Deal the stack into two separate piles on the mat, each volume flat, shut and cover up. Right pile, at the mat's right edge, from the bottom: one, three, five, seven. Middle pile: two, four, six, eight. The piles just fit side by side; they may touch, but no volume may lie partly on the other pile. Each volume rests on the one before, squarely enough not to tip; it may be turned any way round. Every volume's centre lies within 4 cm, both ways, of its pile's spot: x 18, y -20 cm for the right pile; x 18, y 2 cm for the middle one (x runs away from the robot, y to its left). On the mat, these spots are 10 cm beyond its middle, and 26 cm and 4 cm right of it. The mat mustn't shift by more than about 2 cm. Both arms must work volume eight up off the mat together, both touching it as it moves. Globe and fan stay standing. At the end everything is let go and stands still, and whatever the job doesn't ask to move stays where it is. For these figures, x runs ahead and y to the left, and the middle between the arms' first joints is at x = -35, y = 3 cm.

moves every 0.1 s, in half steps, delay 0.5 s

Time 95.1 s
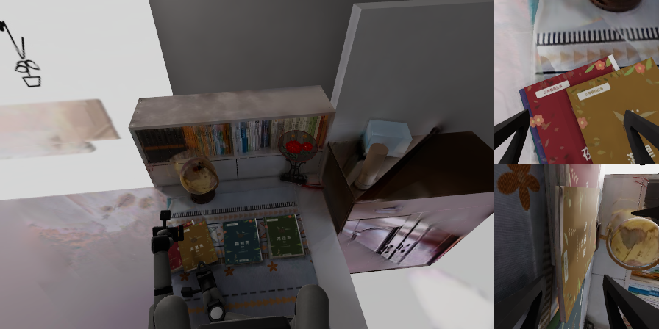C545 R442790375462530588488405527055e532753301 L406774412502575567600497500090e428746303

hold
hold
R493504520
R484506543
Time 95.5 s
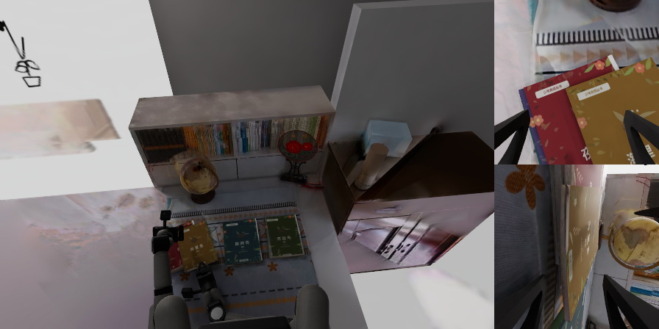C545 R442790375462530588488405528055e532753301 L406774412502575567600497500090e428746303

R481498546
R479488539
R488484524502498501484
R495480512501498502484
R496468507501500502479
R495460505500500500489
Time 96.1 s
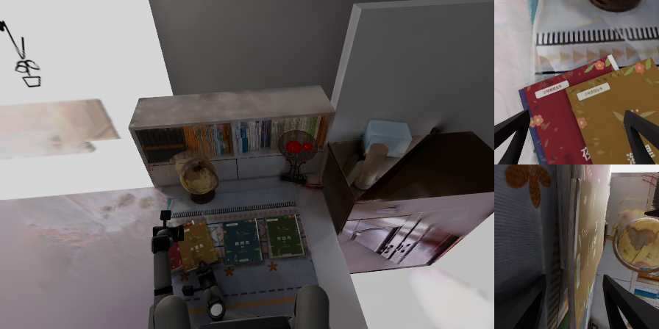C545 R441793380463532587487405529054e530752302 L406774412502575567600497500090e428746303

R493448504502498499481
R493440504502498501488
R497440505504500501481
R499442504504500499488
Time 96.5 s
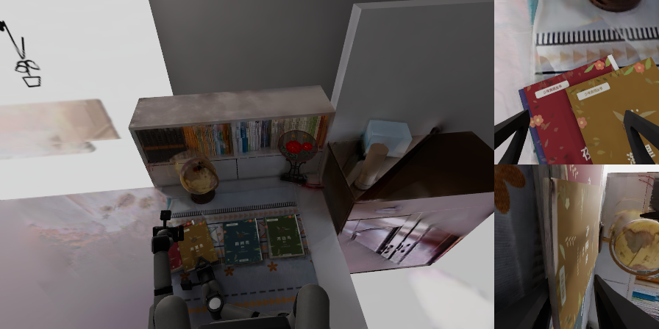C545 R440791383462531587488405529032e528751305 L406774412502575567600497500090e428746303

R498448501499500498493
R498450499499500498493
R498464501502498499494
R497474503
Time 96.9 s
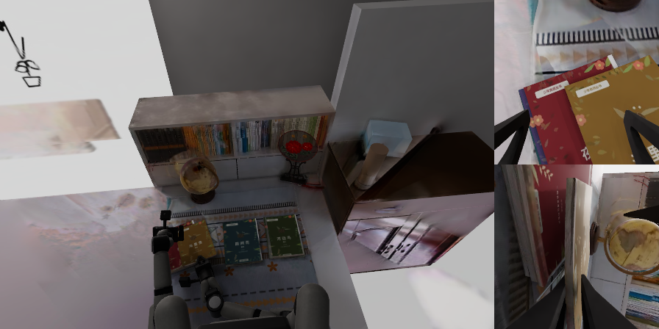C545 R439782384462531587489405528009e531750307 L406774412502575567600497500090e428746303

R496482501
R494480502
R494480502
R494480502
